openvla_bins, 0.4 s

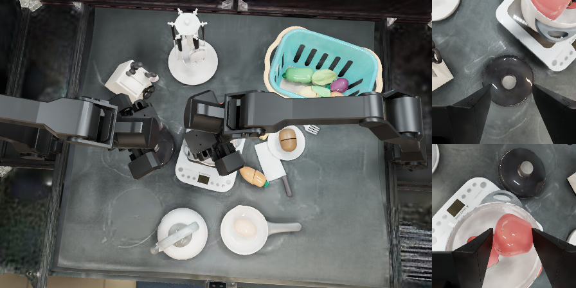R -27 -12 830, -41 18 90, -40 -92 -1, 43. L -165 -12 821, 27 6 96, 45 88 -18, 48. Camera 908, 0 -21 -98

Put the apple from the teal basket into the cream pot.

126 132 130 128 128 128 106 128 128 128 128 128 128 142
